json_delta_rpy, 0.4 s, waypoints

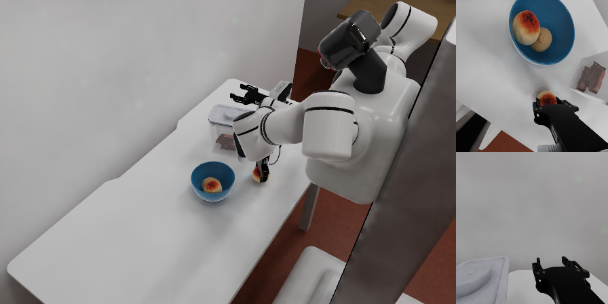R 505 -290 155, 100 -1 -3, -1 -100 6, 62. L 269 -69 37, 13 -14 -98, 72 -67 19, 50. Camera -136 744 1006, 40 -60 -70, -83 -56 0

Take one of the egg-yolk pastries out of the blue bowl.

{"left": {"position": {"x": 0.5, "y": -0.8, "z": -2.8}, "rotation": {"roll": -0.1, "pitch": -0.1, "yaw": -0.2}, "grip": 0.69}}
